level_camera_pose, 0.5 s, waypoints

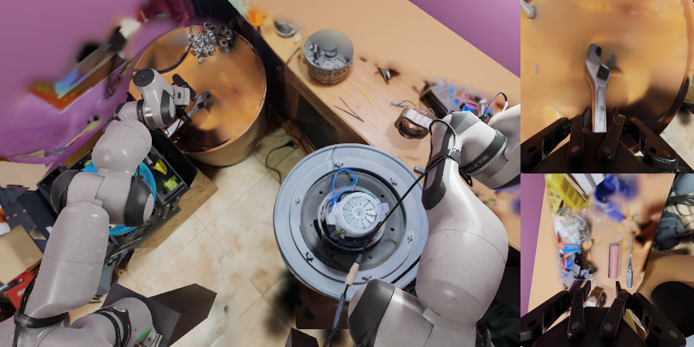R 488 955 295, 8 98 17, -41 19 -89, 56. L -415 1255 539, 5 100 5, 68 0 -73, 54. Camera 1283, -8 97 23, 100 9 0
R622739324508598517459519411056 L396814385505600505568500427054

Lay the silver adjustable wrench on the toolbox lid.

R622739324508598517458519411056 L396817386505600505568500427007
